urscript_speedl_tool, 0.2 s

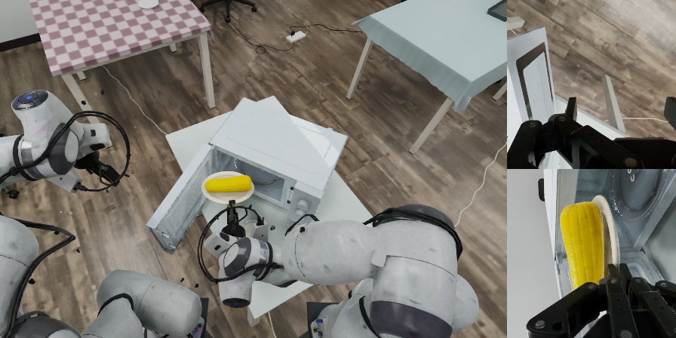R -54 910 466, -7 30 95, 7 95 -29, 7. L -430 778 484, 4 100 7, -89 0 45, 88. Camera 1129, 1 83 56, 100 -2 0

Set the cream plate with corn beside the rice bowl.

speedl(in_tool([-0.012, 0.125, 0.044, 0.01, -0.07, -0.02]), a=5) # right
rq_move(255) # right
speedl(in_tool([0.000, 0.000, 0.000, 0.00, 0.00, 0.00]), a=5) # left
rq_move(0) # left
